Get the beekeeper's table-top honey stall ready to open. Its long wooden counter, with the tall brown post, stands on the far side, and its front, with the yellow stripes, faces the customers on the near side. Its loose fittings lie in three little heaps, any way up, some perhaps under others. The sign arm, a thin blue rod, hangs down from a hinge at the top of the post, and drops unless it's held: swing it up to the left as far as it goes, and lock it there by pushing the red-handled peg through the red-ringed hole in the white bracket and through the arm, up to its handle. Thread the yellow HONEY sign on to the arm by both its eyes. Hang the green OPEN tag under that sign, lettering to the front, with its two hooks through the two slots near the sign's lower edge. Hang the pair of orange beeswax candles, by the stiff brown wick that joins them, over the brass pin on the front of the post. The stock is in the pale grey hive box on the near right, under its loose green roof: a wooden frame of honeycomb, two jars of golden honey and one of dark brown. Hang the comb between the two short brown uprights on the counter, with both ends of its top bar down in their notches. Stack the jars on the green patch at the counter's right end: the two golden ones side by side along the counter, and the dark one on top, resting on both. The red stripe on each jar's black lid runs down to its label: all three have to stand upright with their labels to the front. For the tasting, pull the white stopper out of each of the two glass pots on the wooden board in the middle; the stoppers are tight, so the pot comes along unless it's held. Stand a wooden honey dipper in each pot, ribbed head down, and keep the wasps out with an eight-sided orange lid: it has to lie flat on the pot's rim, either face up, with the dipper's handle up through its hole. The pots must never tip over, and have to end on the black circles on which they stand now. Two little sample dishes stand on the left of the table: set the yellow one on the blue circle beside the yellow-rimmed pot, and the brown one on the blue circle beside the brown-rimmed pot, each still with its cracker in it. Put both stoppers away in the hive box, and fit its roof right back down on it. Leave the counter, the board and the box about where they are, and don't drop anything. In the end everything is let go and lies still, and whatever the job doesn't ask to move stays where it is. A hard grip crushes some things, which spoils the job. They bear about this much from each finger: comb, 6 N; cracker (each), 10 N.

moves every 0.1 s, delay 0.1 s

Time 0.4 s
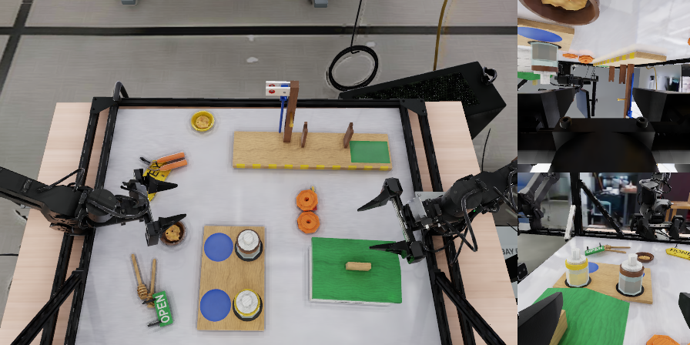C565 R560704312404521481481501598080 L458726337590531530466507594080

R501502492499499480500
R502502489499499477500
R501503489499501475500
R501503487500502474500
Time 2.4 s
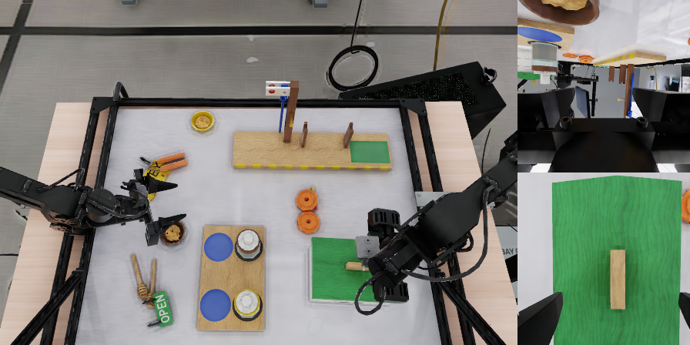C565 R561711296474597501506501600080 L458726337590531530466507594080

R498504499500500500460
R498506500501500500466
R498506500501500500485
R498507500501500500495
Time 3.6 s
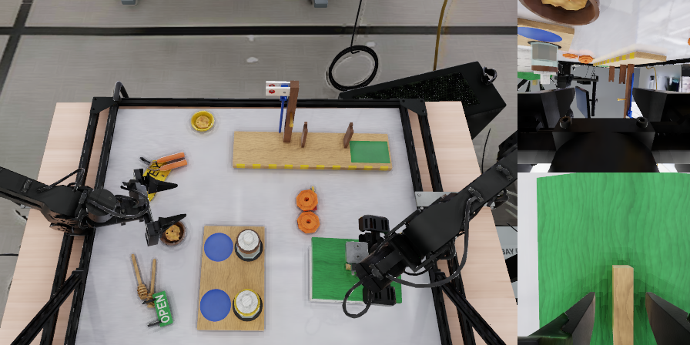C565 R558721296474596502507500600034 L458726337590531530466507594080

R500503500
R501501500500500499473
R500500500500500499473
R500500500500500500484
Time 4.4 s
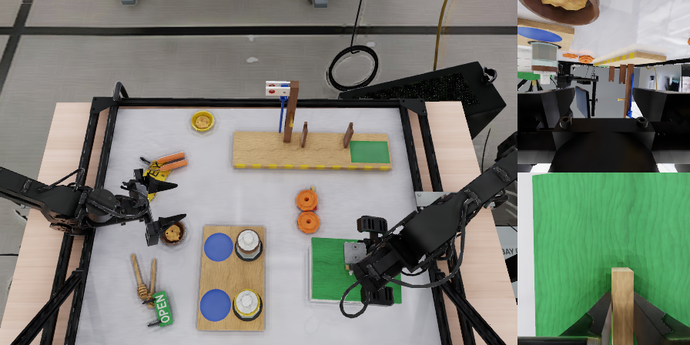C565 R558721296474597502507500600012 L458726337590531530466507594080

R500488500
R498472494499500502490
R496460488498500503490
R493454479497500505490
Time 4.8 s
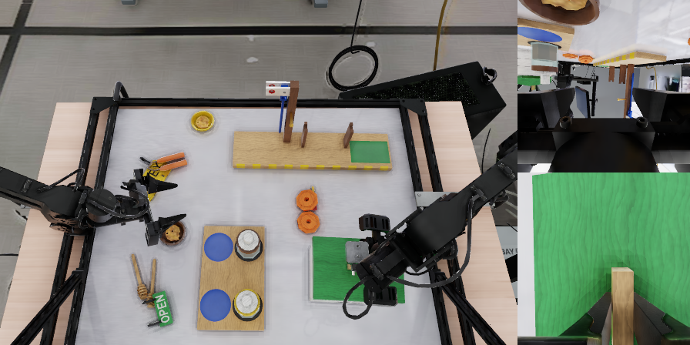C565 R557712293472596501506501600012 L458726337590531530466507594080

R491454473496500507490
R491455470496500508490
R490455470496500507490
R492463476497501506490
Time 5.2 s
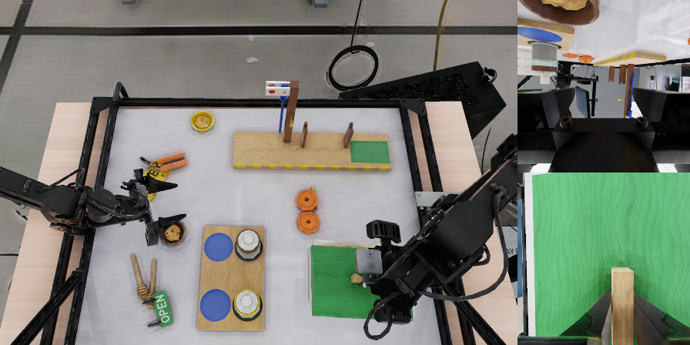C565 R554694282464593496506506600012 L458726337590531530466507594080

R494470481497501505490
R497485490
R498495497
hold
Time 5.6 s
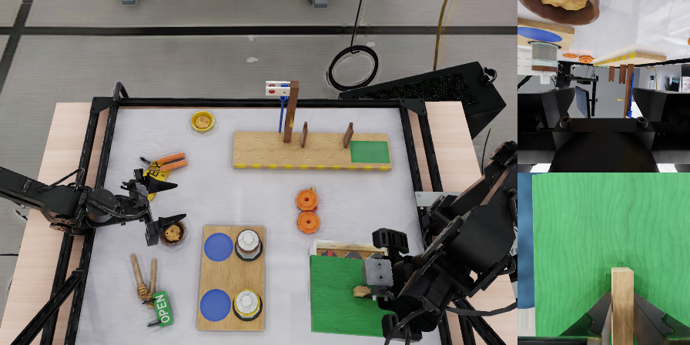C565 R552687277460591494506509599012 L458726337590531530466507594080

hold
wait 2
R497509493500499499490
R488534476502499496490
R481565458504500493490
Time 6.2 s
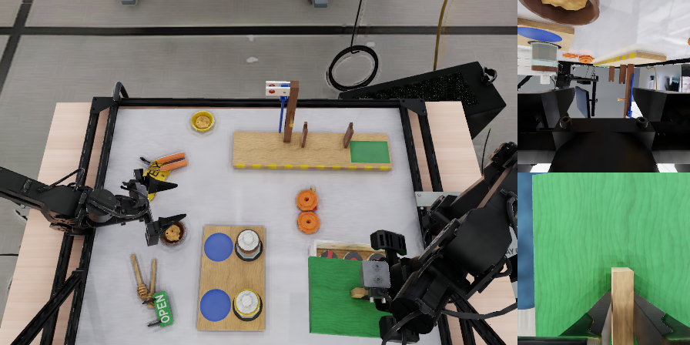C565 R549696271463593496505507600012 L458726337590531530466507594080

R482590450504500491490
R490600454505500491490
R498589466504500492490
R502560481503500495490
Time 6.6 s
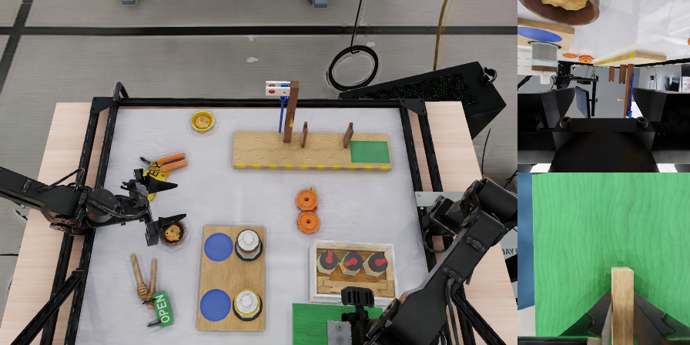C565 R546732255474597502506499600012 L458726337590531530466507594080

R501525493
R500504499
hold
hold
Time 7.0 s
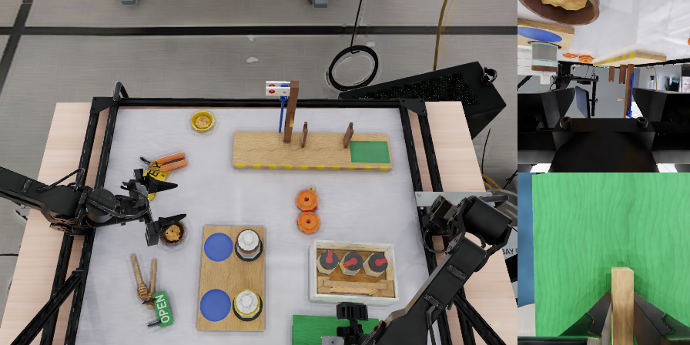C565 R546736254475597503506499600012 L458726337590531530466507594080

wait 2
R500502504
R500506508
R500509509
R500510507
R500509504
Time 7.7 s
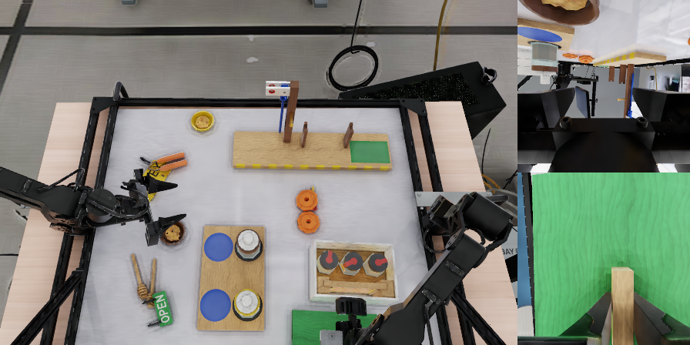C565 R546739258475597503507499600012 L458726337590531530466507594080

R500508501
R500506500
R500506500
R500503500
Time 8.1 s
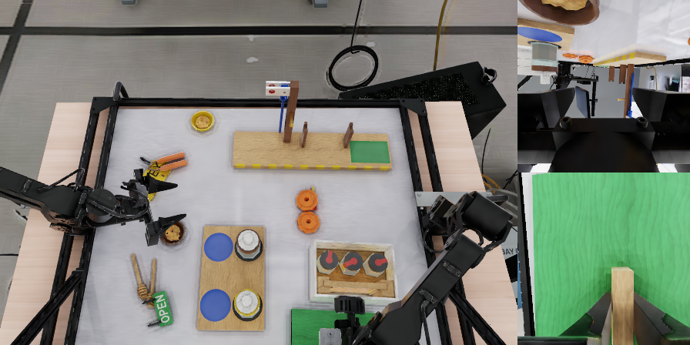C565 R546741258474597502507499600012 L458726337590531530466507594080

hold
R501501500500500500514
R501501500500500500510
R501501500500500500508
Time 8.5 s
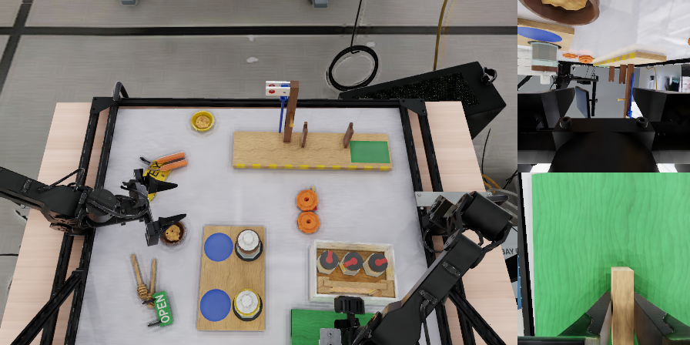C565 R547741258474597502506499600021 L458726337590531530466507594080

hold
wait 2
R500484502
R502469503
R504465508
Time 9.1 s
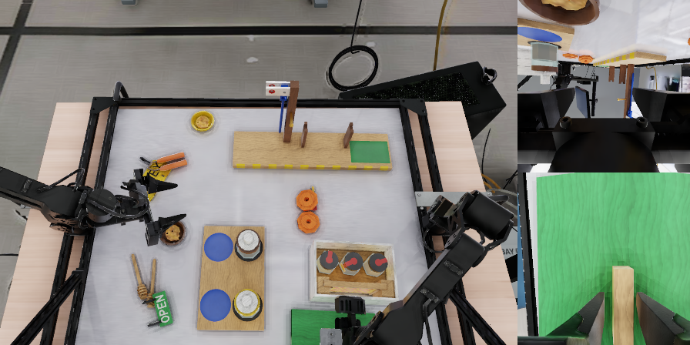C565 R547735258474597502506499600021 L458726337590531530466507594080

R507471514
R507474516
R508473517
R505483510500500500508
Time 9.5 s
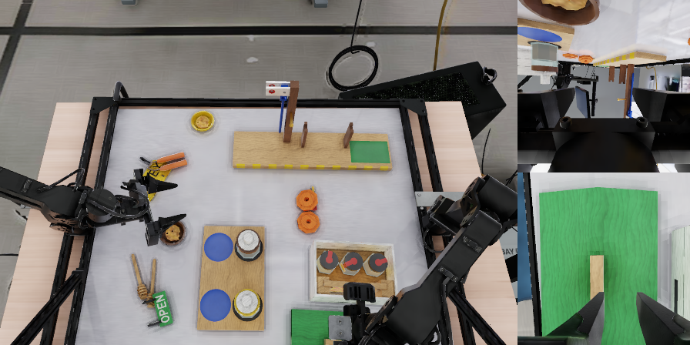C565 R550723265474597502507499600023 L458726337590531530466507594080

R502493503500500500508
R500499500500500500505
hold
hold
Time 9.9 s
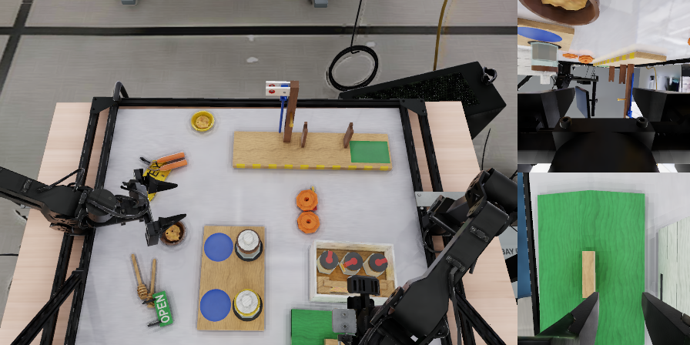C565 R550722265474597502507500600029 L458726337590531530466507594080

hold
R503499507
R509496524
R517494543
R523496551
R525500547
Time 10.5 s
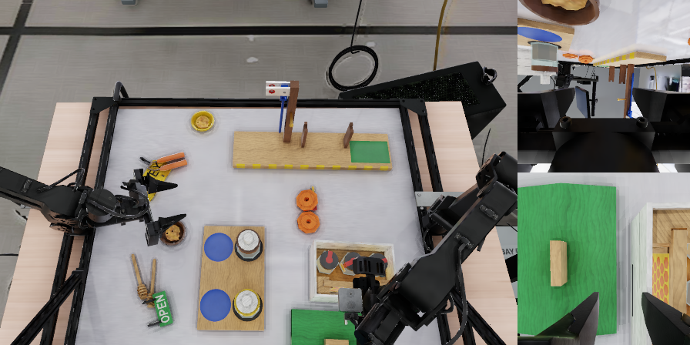C565 R557720282474597502507500600029 L458726337590531530466507594080

R519502532
R509502514
R502500503
hold
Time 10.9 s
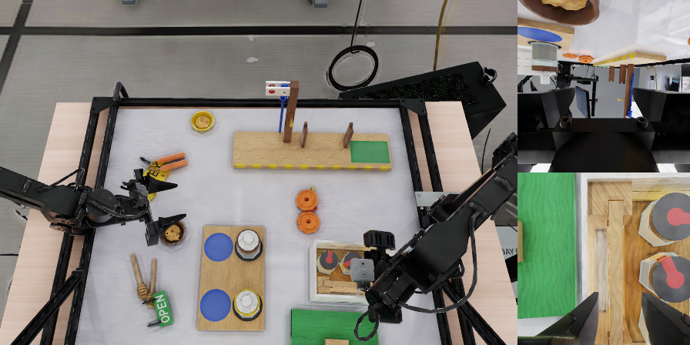C565 R560720288474597502507500600029 L458726337590531530466507594080

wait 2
R498505500
R497510499
R496513499
R497513500
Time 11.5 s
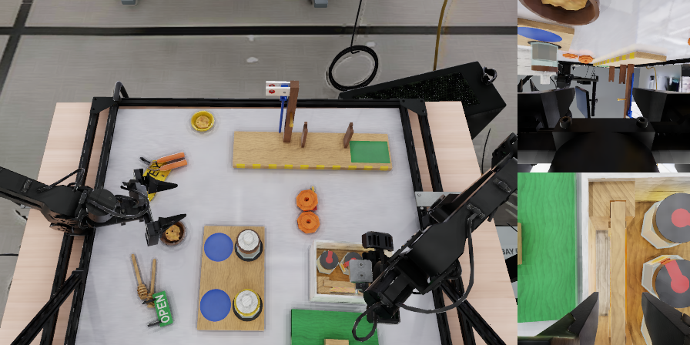C565 R559724287474596502507500600029 L458726337590531530466507594080

R496512500
R497512500
R497512500
R497512500
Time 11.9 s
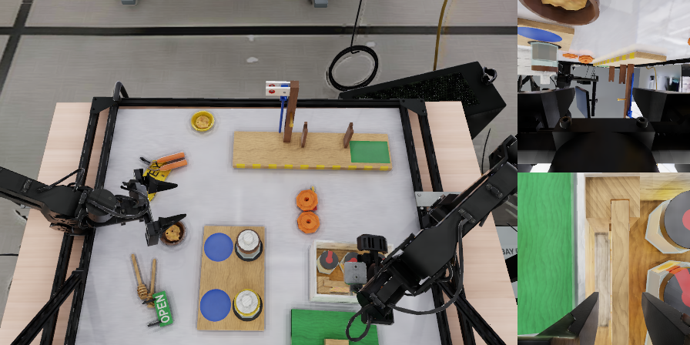C565 R558728287474596502507500600029 L458726337590531530466507594080

R498507500
R499503501
R500500500500499500481
R500500500500499500481
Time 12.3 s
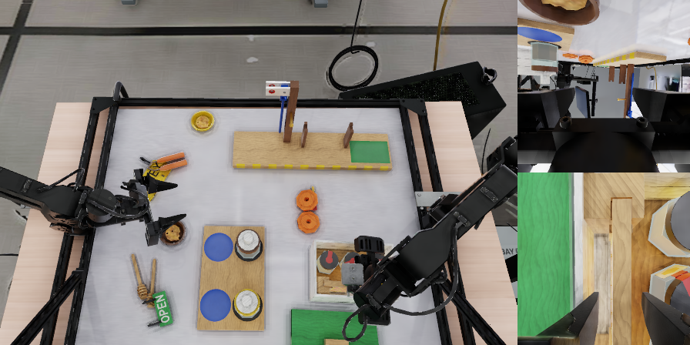C565 R558730287474596502506500600017 L458726337590531530466507594080

R500500500500500500488
hold
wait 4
R500493500
R500486500
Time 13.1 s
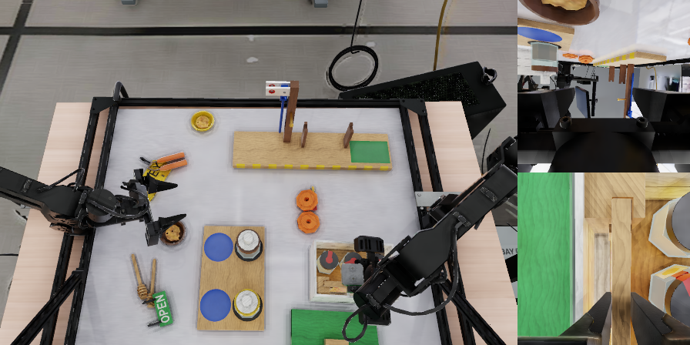C565 R558728287474597502506500600012 L458726337590531530466507594080

R500471500
R500460500
R500453502
R501451505
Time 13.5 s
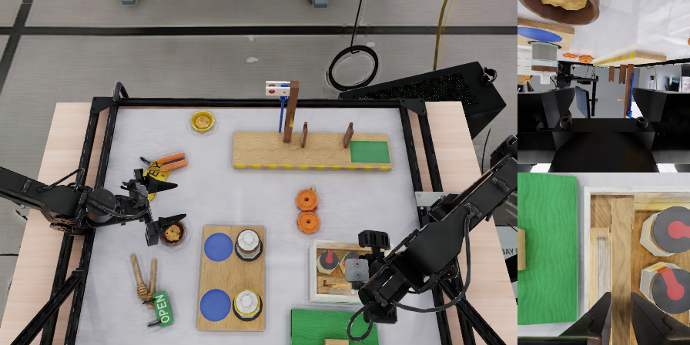C565 R557715287474597502506500600012 L458726337590531530466507594080

R500452516
R499454524
R499470519
R500484510
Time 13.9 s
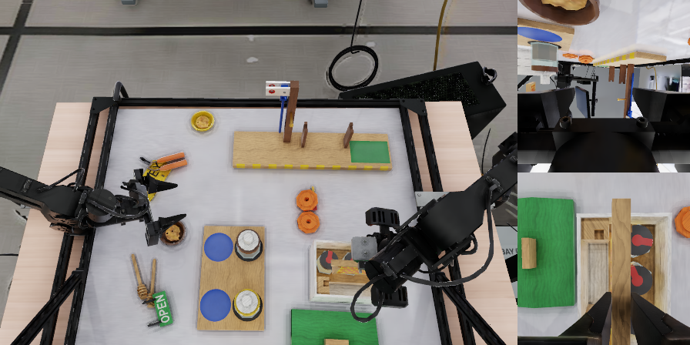C565 R557697295474596501506500600012 L458726337590531530466507594080

R500495503
R499498501
hold
hold
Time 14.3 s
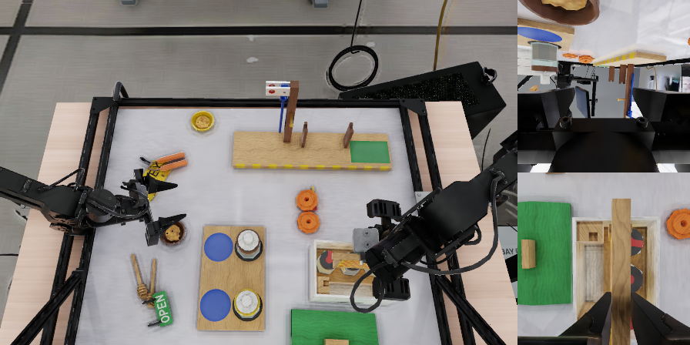C565 R557697295474596501506500600012 L458726337590531530466507594080

R499501502
R495502506501500499500
R489505513
R484508519501499498500
R481510527
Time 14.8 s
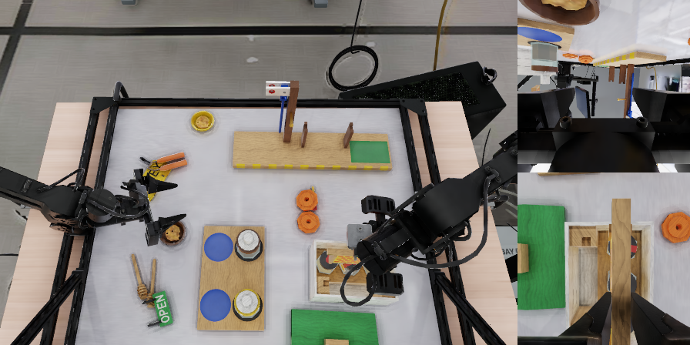C565 R553699300475597502506499600012 L458726337590531530466507594080

R479511534500499497500
R478514541
R479515548500500498500
R481516553500499498500
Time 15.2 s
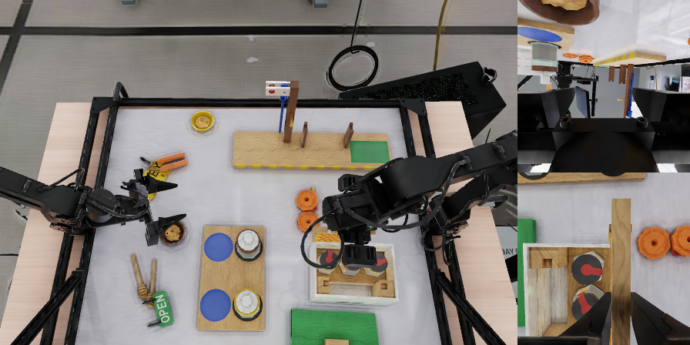C565 R543705319479598502505499600012 L458726337590531530466507594080

R484516558
R489517561
R495517563
R500517564499499501500
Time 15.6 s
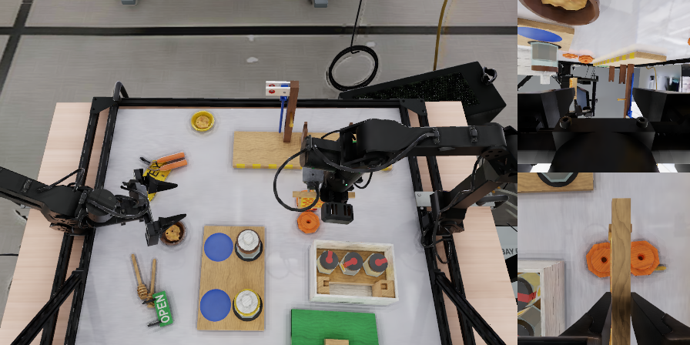C565 R540711343479598501504500600012 L458726337590531530466507594080

R505516562
R510516559499499501500
R514514554500499502500
R516513548500499502500
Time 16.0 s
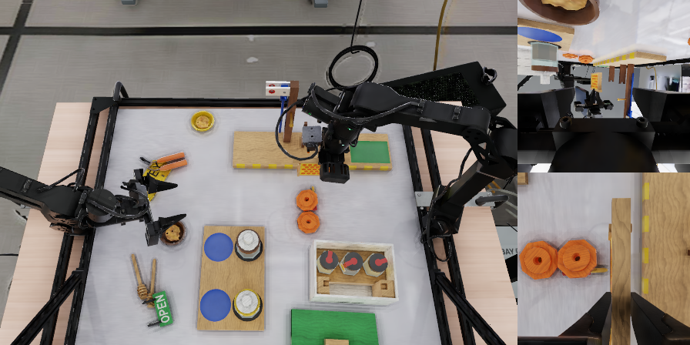C565 R544717367477597499504501600012 L458726337590531530466507594080

R516511541501499502500
R515509533
R512506524501499502500
R507503514
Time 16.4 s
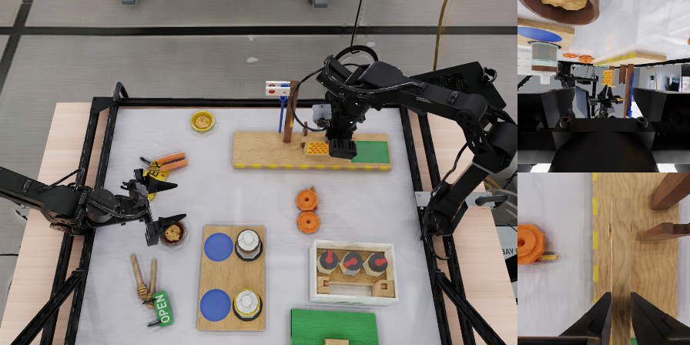C565 R549721379475597500502501600012 L458726337590531530466507594080

R502501505
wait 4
R501500502
R501500504
R500499505
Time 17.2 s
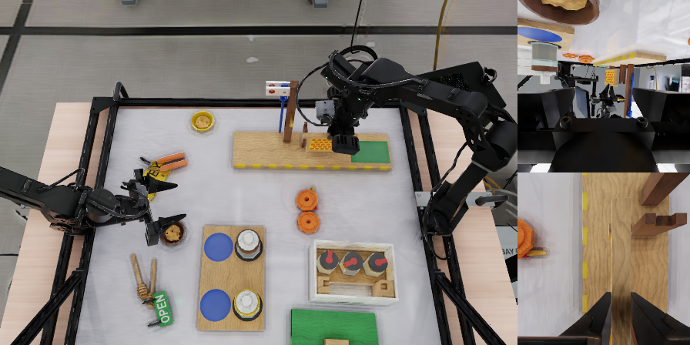C565 R550721380474597500502501600012 L458726337590531530466507594080

R500498505
R500498504
R500499504
R500500505
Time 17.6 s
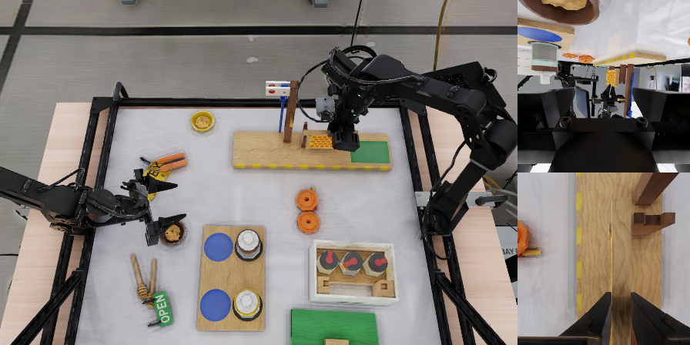C565 R550721382474597500502501600012 L458726337590531530466507594080

R500500505
R500500505
R500500504
R500500504
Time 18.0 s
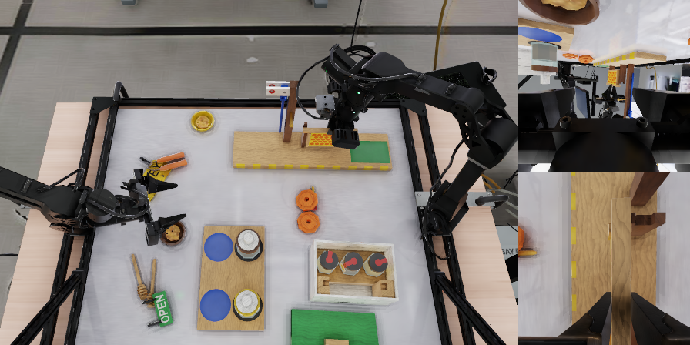C565 R549721384474597500502501600012 L458726337590531530466507594080

R500499505
R500499506
R500499505
R500499504
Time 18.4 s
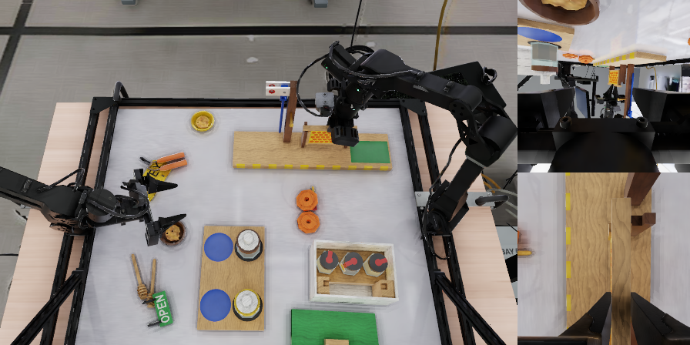C565 R549721386474597500502501600012 L458726337590531530466507594080

R500499505
R501500505
R501500505
R500500504
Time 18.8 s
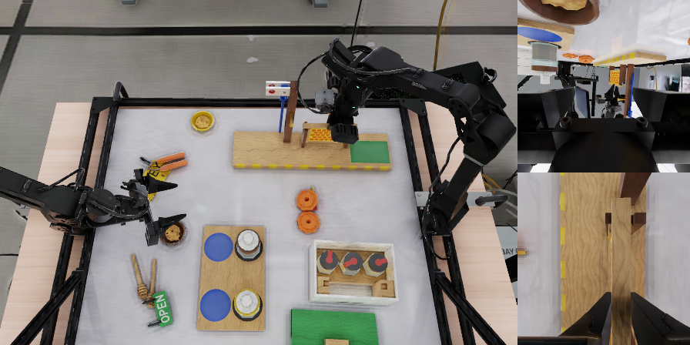C565 R550721387474597500502501600012 L458726337590531530466507594080

R500501502
R500503500
R500504500
R500505500
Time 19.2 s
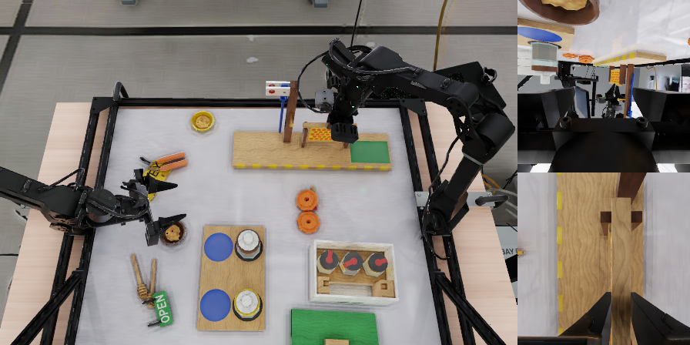C565 R550722388474597500502501600012 L458726337590531530466507594080

R500504500
R500505500
R500504501
R500503500
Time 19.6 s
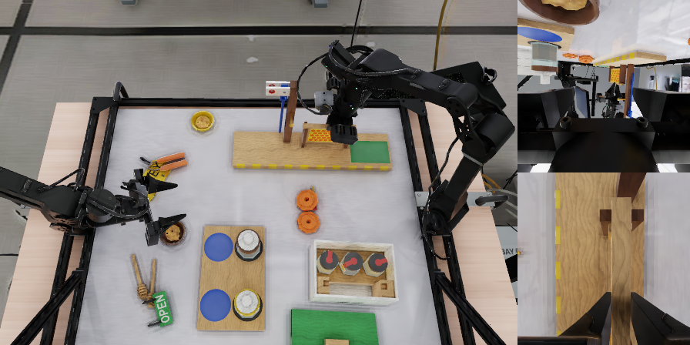C565 R550724388474597500502501600012 L458726337590531530466507594080

hold
hold
hold
R500500501501501500516
R500500500500501500516
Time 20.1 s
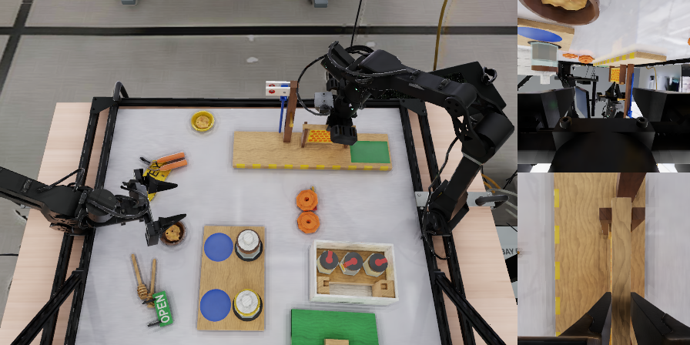C565 R550724388474597500502501600017 L458726337590531530466507594080

R501499500500500499511
hold
hold
hold
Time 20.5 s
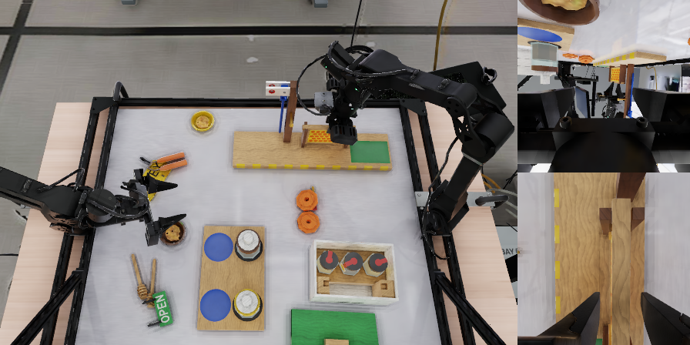C565 R550724388474597500502500600027 L458726337590531530466507594080

hold
R500488499
R500475500
R500480500500500501525
R501492499500500500525
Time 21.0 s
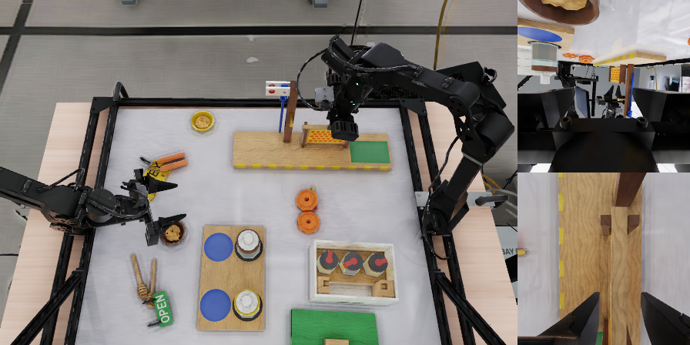C565 R550717388474597500502501600043 L458726337590531530466507594080

R500499500500500500515
hold
hold
hold
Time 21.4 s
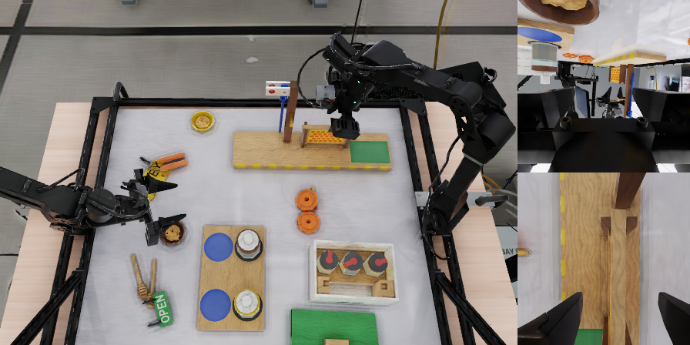C565 R550717388474597500503500600052 L458726337590531530466507594080

hold
R499500497
R495500488500498499500
R490500476499496498500
R487500463498494498500
R487501453498493497500
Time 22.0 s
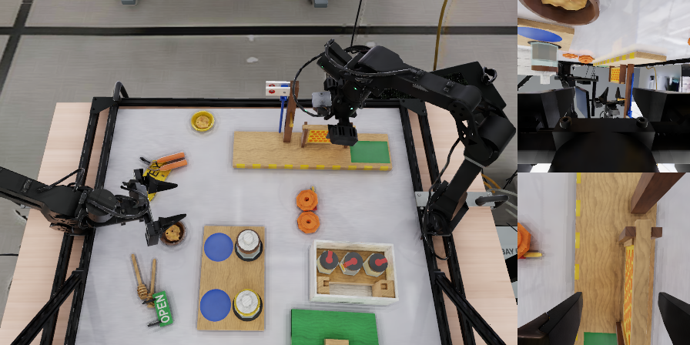C565 R546717379476597498497502600052 L458726337590531530466507594080

R488501444498491496500
R492502437498490495500
R497502432499489495500
R503501429500488495500
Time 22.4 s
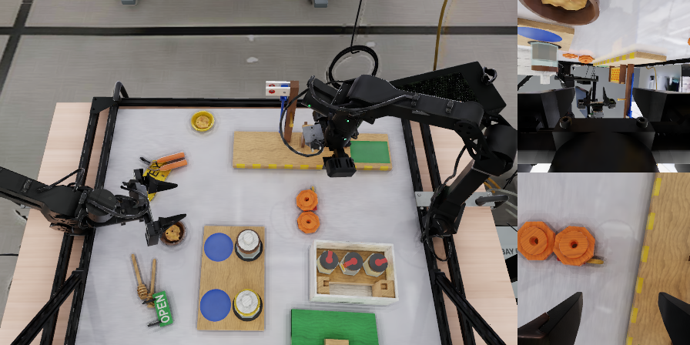C565 R543718354483598493484505599052 L458726337590531530466507594080

R510502429501488494500
R517502431501488495500
R524503436502488495500
R529504441502488495500
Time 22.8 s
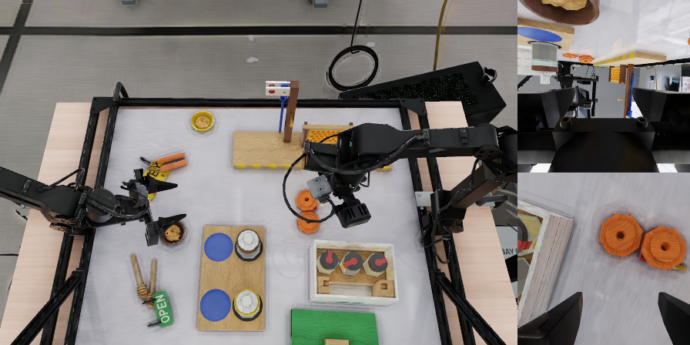C565 R551718323493599492465505593052 L458726337590531530466507594080

R532503449503488496500
R534503456503488497500
R534503464504489497500
R532504471504491497500
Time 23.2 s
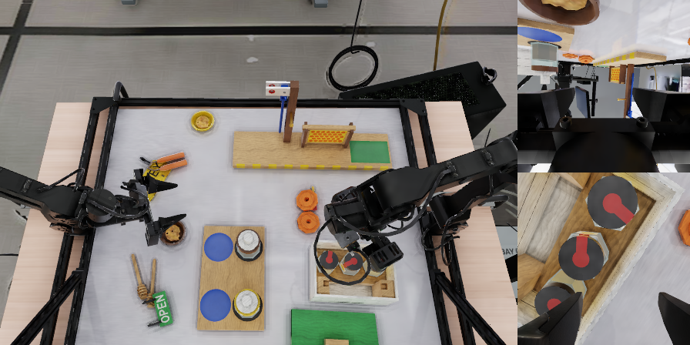C565 R563719307498600496451503587052 L458726337590531530466507594080

R528503477503492498500
R523502484502493499500
R517501490502495500500
R511502495
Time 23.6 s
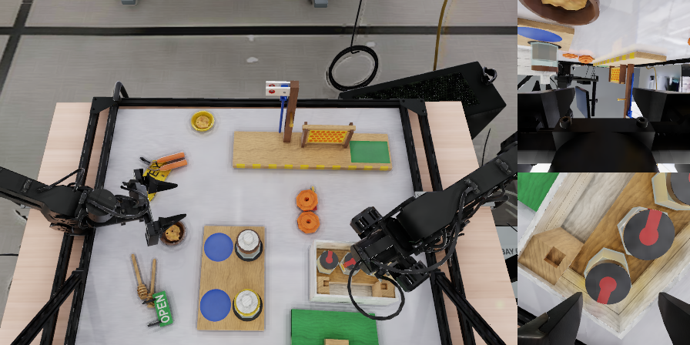C565 R573720300500600500443500582052 L458726337590531530466507594080

R504501498
hold
hold
hold
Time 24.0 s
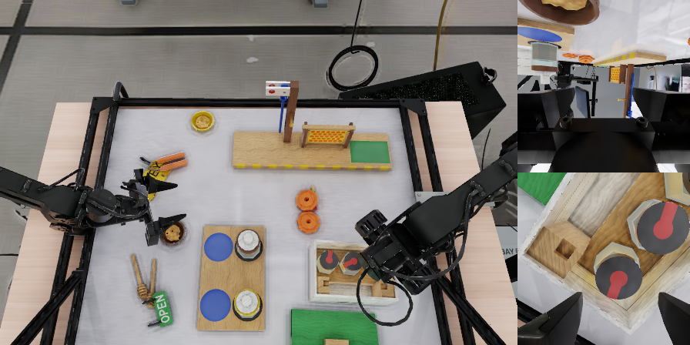C565 R574721300500600500443500582052 L458726337590531530466507594080

hold
R500505500500499500500
R499510500500498500500
R499513500
R499513500500498500500
R499513500
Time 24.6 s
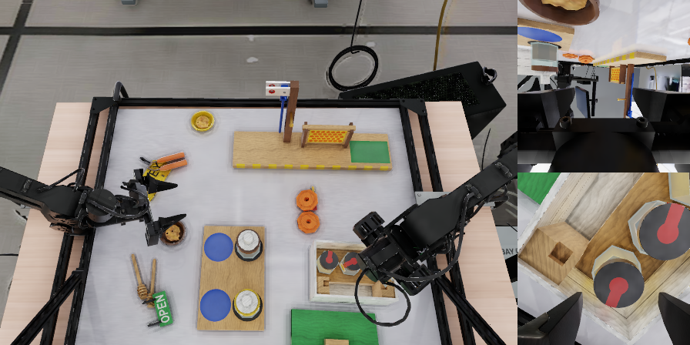C565 R573725300500600500441500581052 L458726337590531530466507594080

R500513500
R500513500
R500513500
R500509500
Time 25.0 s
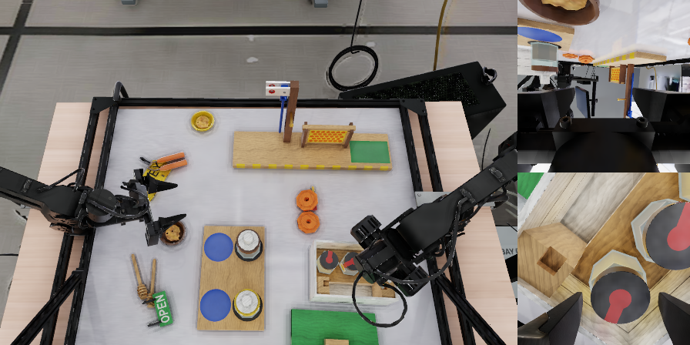C565 R573730300500600500441500581052 L458726337590531530466507594080

R500505501
hold
hold
R500500500500500500483
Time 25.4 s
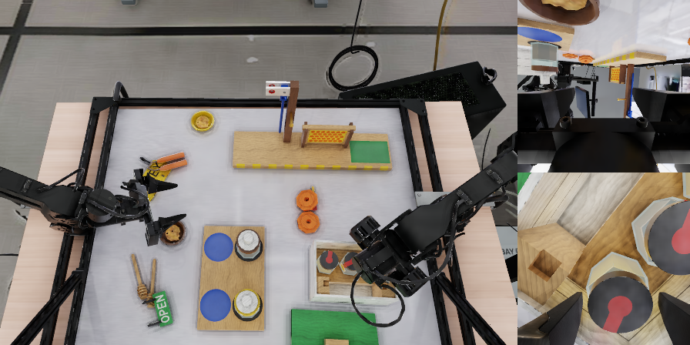C565 R573731300500600500441500581052 L458726337590531530466507594080

R500500499500500500483
R500500500500500500489
R500500500500500500493
R500500500500500500493
